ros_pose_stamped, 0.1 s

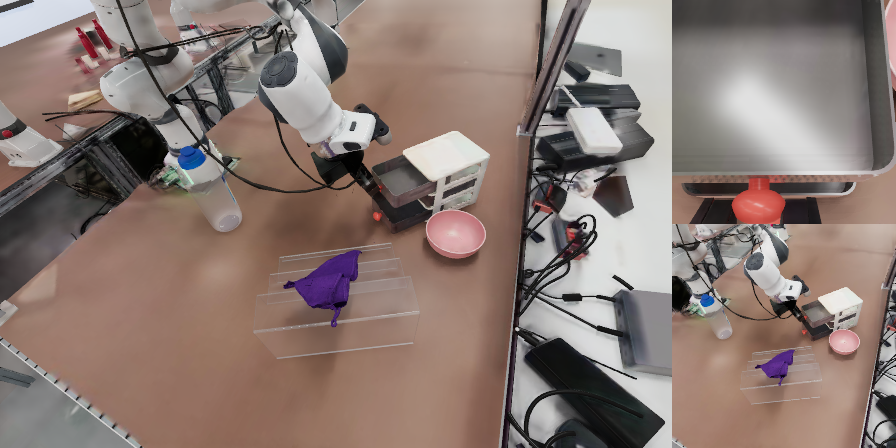R 643 -43 128, 30 32 -90, 72 -69 0, 20. Camera 832 -552 638, -34 56 -75, 91 39 -12
pose: {position: {x: 0.6435, y: -0.0425, z: 0.1283}, orientation: {x: -0.896, y: -0.383, z: -0.203, w: 0.089}}
gripper: {position: 0.0198}

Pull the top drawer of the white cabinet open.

pose: {position: {x: 0.6350, y: -0.0386, z: 0.1273}, orientation: {x: -0.895, y: -0.386, z: -0.203, w: 0.089}}
gripper: {position: 0.0002}
